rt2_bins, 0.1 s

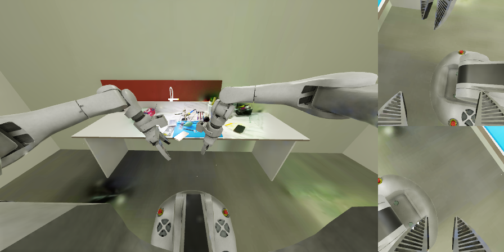R 304 -73 100, 27 12 -95, 80 -58 15, 42. L 236 144 164, 8 -46 -89, -98 -18 0, 119. Base. Camera -236 25 592, 87 1 -50, 1 -100 0

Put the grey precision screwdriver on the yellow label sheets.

0 128 128 128 128 128 128 167 128 128 128 128 128 128 2 132 128 128
